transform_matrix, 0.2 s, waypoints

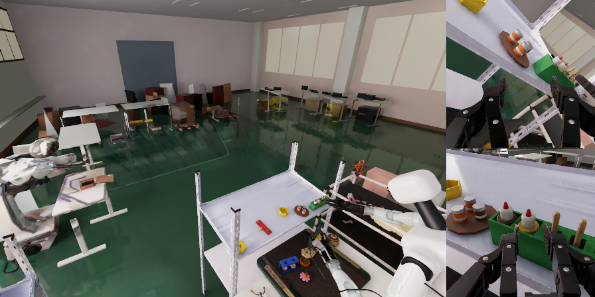R 638 -212 370, 86 50 -10, 51 -86 8, 27. L 514 66 322, 90 -43 2, -31 -61 72, 51. Camera -117 1122 1421, 79 -45 -42, -49 -87 0
right matrix: 0.049 0.511 0.858 0.638 0.120 -0.856 0.503 -0.212 0.992 0.078 -0.104 0.370; gripper: 0.027
left matrix: 0.299 -0.315 0.901 0.514 0.661 -0.613 -0.433 0.066 0.688 0.725 0.025 0.322; gripper: 0.051

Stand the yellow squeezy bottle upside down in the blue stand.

right matrix: 0.047 0.511 0.858 0.649 0.119 -0.856 0.503 -0.206 0.992 0.078 -0.101 0.367; gripper: 0.028
left matrix: 0.297 -0.315 0.902 0.514 0.663 -0.611 -0.432 0.066 0.687 0.726 0.027 0.322; gripper: 0.050
